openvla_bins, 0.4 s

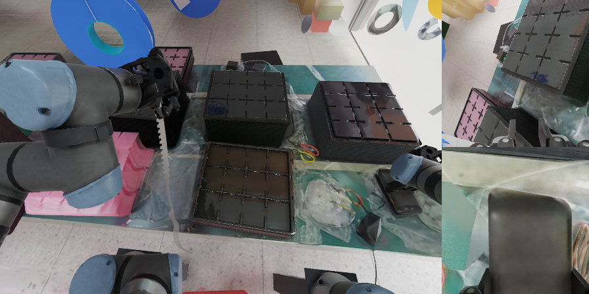R 668 161 694, 4 46 88, 100 -4 -2, 77. L -138 -154 487, 22 -31 92, 35 91 23, 27. Camera 750, -4 -54 -84

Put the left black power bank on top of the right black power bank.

127 128 129 128 128 128 164 128 128 128 128 128 128 77
